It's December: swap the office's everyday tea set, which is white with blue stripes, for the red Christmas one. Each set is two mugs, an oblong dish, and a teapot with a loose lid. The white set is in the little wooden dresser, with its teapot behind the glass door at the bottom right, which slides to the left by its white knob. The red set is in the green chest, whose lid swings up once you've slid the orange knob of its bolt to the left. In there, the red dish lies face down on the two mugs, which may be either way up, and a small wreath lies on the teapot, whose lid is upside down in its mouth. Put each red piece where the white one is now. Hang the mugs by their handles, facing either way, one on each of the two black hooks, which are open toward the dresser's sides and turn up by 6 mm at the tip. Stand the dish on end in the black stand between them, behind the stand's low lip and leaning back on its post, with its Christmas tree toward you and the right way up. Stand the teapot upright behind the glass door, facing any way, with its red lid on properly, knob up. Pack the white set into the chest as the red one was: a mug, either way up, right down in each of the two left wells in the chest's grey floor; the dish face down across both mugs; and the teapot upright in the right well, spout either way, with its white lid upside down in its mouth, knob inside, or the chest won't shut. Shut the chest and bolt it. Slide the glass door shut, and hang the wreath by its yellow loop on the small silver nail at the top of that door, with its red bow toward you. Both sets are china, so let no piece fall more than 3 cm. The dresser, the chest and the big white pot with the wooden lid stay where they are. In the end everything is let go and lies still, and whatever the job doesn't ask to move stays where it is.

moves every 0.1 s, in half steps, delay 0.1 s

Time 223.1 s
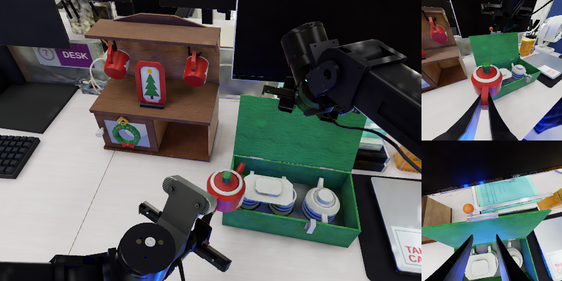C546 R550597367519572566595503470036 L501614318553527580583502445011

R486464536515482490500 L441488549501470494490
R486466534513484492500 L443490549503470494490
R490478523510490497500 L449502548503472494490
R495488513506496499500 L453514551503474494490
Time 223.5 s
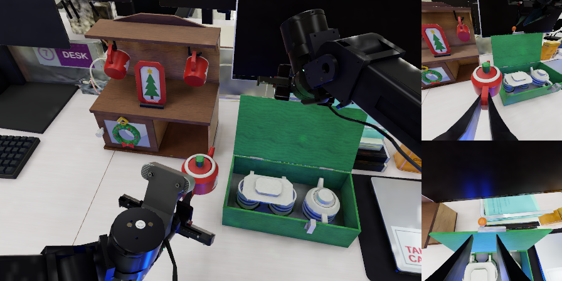C546 R548592372516567573598499479036 L491615327538527588592502460011

R497492506 L454518553503474494490
R497494506 L464526552505478493490
R497494506 L473532551507480491490
R497494506 L479536549507484491490
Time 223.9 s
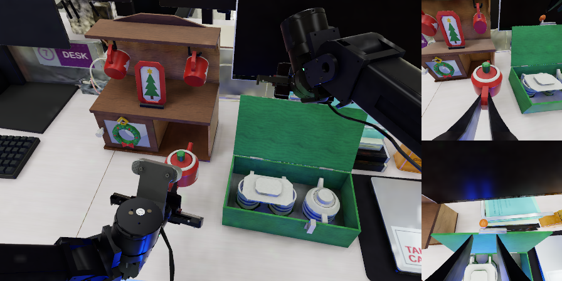C546 R547591373516566574598499480036 L483623336524529593596503474011

R498494504 L483532550509486491490
R498496502 L487534550509490491490
R498496502 L491530547507492491490
L498514559509494491490
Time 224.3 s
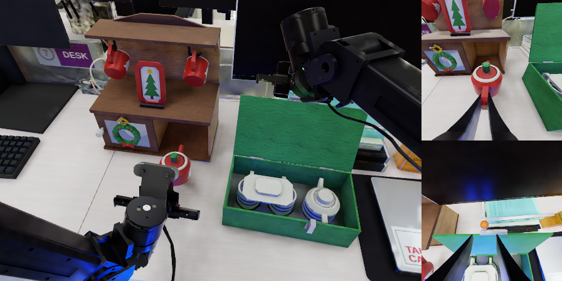C546 R547591373515565574598500480036 L479635344516529594598503482011

L506502570509494491490
L508488549509498493490
L509484543508500495490
L511482547508500495490
